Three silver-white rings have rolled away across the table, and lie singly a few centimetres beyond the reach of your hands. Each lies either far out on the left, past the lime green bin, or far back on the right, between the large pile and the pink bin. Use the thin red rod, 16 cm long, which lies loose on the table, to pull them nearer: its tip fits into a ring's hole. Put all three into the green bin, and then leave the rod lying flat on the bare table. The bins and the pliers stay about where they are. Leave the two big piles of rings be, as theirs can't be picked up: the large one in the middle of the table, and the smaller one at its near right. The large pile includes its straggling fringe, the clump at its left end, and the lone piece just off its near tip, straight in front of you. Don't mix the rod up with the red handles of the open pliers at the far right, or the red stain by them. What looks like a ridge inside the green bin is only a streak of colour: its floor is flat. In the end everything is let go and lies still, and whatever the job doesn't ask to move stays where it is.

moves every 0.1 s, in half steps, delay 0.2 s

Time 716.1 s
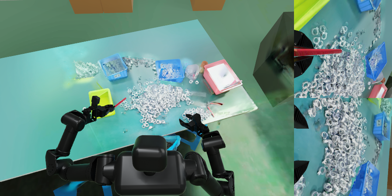C560 R559795378451554568582502558060e600777257 L427776393555561557581480445014e369749284

R459494516502478504500 L552502499508522496490
R447490519504470506500 L564502499510530495490
R461492516504478504500 L552502499506522494490
R463494516502478504500 L550502501506520496490
R449488519502472506500 L564500501510528495490
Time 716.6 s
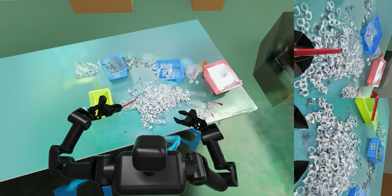C560 R547792382433550555565503576060e606774268 L442776392570554547564483425014e370750288

R463490518502480504500 L552500501508522494490
R461490518502478504500 L550506503506522496490
R449488521504470506500 L562510501510530495490
R463490518504480504500 L548510501506522494490
R463492518502480504500 L544518500506522496490
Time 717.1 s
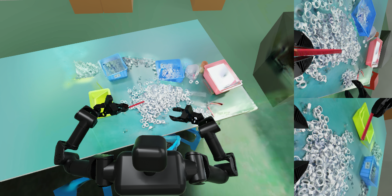C560 R535790386420546538544504590060e608772282 L457776392582547533544487411014e374755295

R449490519504470506500 L556522503510528495490
R463490518504480504500 L546520500506520496490e533532526
R463494516502482504500 L540528502506520496490e535532526
R455496514502474506500 L546532502508526494490
R461496514502480506500 L540534500506522496490
